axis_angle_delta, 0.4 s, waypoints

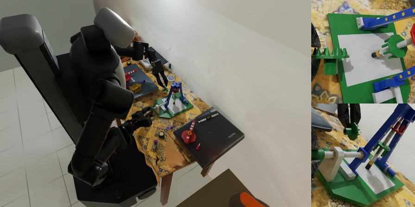R 253 -16 56, 82 47 -32, 5 -62 -78, 16. L 443 146 58, 17 -58 -80, -97 4 -24, 15. Camera -62 -707 959, 30 60 -74, 89 -45 0

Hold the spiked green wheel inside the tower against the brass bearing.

right position: 0.0 0.0 0.0; gripper: 0.0
left position: -2.3 -7.7 -2.1; rotation: -0.55 0.76 0.35 17.3; gripper: 0.0
